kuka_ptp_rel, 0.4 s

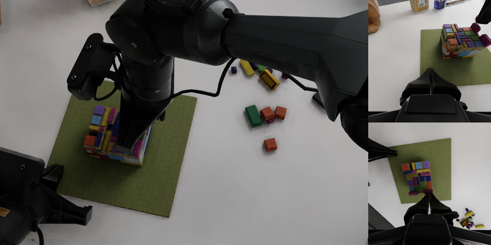R joints 57 118 -83 4 57 -17, 297 -16 69, 1 7 -100, 82 -57 -3, 0. L joints -32 103 -15 1 -43 2, 271 133 13, 62 -40 -68, -54 -84 0, 0. Camera 8 -3 688, 39 -9 -92, -27 -96 -2

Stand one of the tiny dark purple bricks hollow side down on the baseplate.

R: PTP_REL {A1 -1.69, A2 -1.71, A3 1.36, A4 -1.36, A5 1.04, A6 14.12}
R: GRIP(14.0)
L: PTP_REL {A1 0.07, A2 0.02, A3 -0.07, A4 0.08, A5 0.05, A6 -0.01}
